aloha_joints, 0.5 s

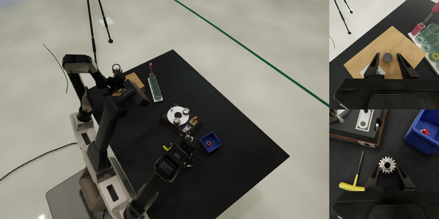R joints 15 89 -30 -39 0 -15, 367 -219 23, 59 30 -75, 45 -89 0, 42. L joints -17 68 -16 -33 48 -36, 285 387 109, 62 56 -56, 68 -74 1, 51. Camera 47 -473 1038, 30 46 -84, 83 -56 -1
[-0.304, 1.179, -0.279, -0.573, 0.840, -0.622, 0.51, 0.257, 1.547, -0.524, -0.686, 0.003, -0.258, 0.42]

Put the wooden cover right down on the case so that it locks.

[-0.308, 1.303, -0.192, -0.763, 0.847, -0.620, 0.09, 0.461, 1.419, -0.782, -0.324, -0.193, -0.193, 0.00]
